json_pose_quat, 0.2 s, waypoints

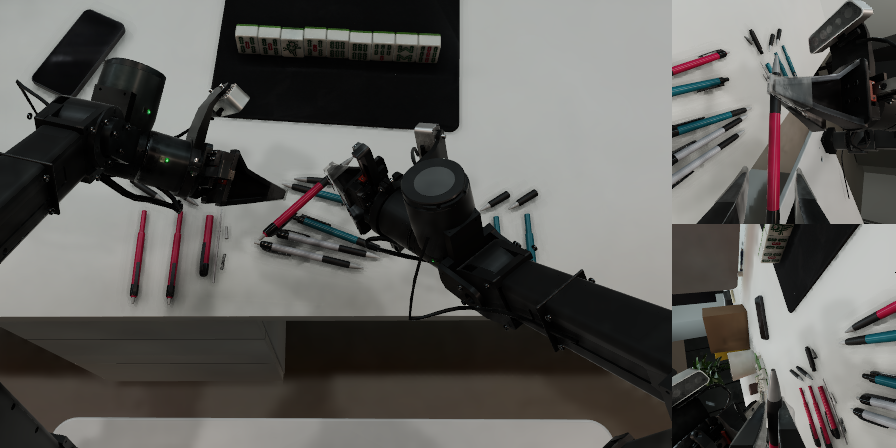R 347 -1 137, 64 64 -43, -31 -30 -90, 10. L 317 76 153, -6 -88 -47, -40 -41 82, 29. Camera 0 1 850, 37 0 -93, 0 -100 0
{"right": {"position": [0.347, -0.001, 0.137], "rotation": [0.495, -0.780, 0.325, -0.201], "gripper": 0.010}, "left": {"position": [0.317, 0.076, 0.153], "rotation": [0.508, 0.836, -0.191, 0.080], "gripper": 0.029}}

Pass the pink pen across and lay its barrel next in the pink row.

{"right": {"position": [0.349, -0.001, 0.140], "rotation": [0.500, -0.776, 0.325, -0.204], "gripper": 0.000}, "left": {"position": [0.318, 0.076, 0.153], "rotation": [0.505, 0.837, -0.194, 0.077], "gripper": 0.030}}
